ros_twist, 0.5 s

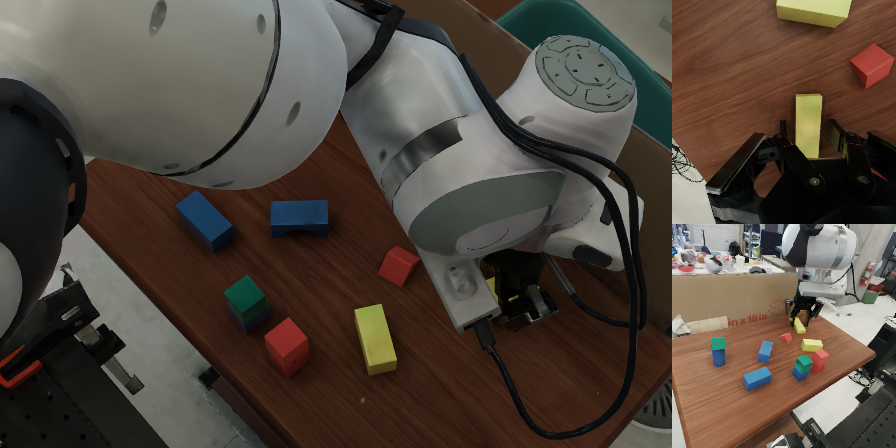R 669 -90 17, -3 0 -100, 32 95 -1, 54. Camera 328 -243 792, 31 36 -88, 75 -66 0

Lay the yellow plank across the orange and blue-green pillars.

twist: {linear: {x: 0.000, y: 0.002, z: 0.001}, angular: {x: 0.00, y: -0.02, z: 0.01}}
gripper: {position: 0.014}
